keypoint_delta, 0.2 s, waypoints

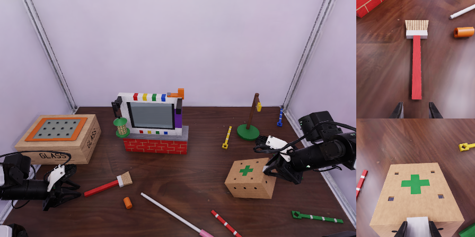R 271 519 381, -48 81 35, 53 -6 85, 25. L -352 621 371, 69 63 34, 44 0 -90, 30. Camera 663, -1 64 77, 100 1 0

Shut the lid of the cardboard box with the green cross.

R501509499507503502502503494 L500500500502500496498500504
